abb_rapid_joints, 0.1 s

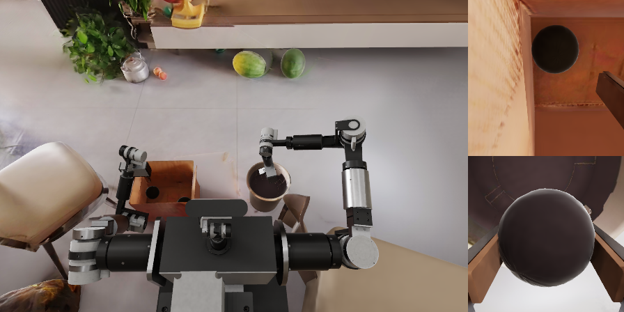R joints 13 84 -21 -88 92 82 -18, 455 -249 315, 16 -22 -96, 98 17 13, 49. L joints -114 -86 104 -107 -12 129 -20, 486 470 193, -1 -1 -100, 2 -100 1, 74. Camera -200 -38 1491, 55 -1 -84, -1 -100 1
T_ROB_R: MoveAbsJ [13.1,84.4,-20.8,-88.2,92.4,82.3,-18.2], vmax, fine, tool0;
T_ROB_R: g_MoveTo 48.6;
T_ROB_L: MoveAbsJ [-114.1,-86.5,104.0,-106.7,-12.3,129.5,-20.3], vmax, fine, tool0;
T_ROB_L: g_MoveTo 74.0;

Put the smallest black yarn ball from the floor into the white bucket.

T_ROB_R: MoveAbsJ [12.5,84.4,-21.1,-88.2,91.9,81.8,-18.1], vmax, fine, tool0;
T_ROB_R: g_MoveTo 45.5;
